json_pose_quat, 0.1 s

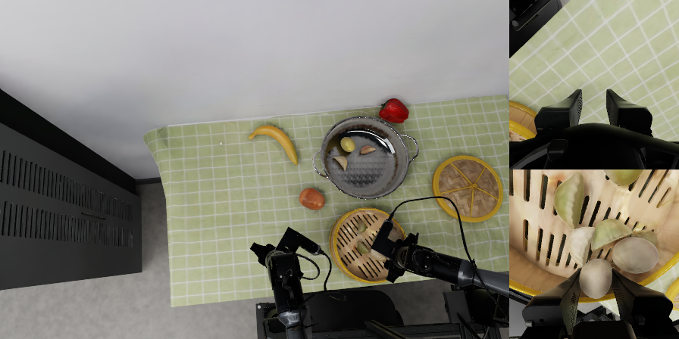R 148 -60 49, 1 -17 -99, 81 -58 11, 41. L 175 299 131, 9 1 -100, 59 80 6, 29. Camera 179 356 1058, 26 -3 -97, -9 -100 0
{"right": {"position": [0.148, -0.060, 0.049], "rotation": [0.078, 0.888, 0.451, -0.032], "gripper": 0.041}, "left": {"position": [0.175, 0.299, 0.131], "rotation": [0.040, 0.314, 0.948, 0.017], "gripper": 0.029}}

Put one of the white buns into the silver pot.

{"right": {"position": [0.148, -0.057, 0.061], "rotation": [0.079, 0.888, 0.452, -0.031], "gripper": 0.039}, "left": {"rotation": [0.040, 0.315, 0.948, 0.018], "gripper": 0.030}}
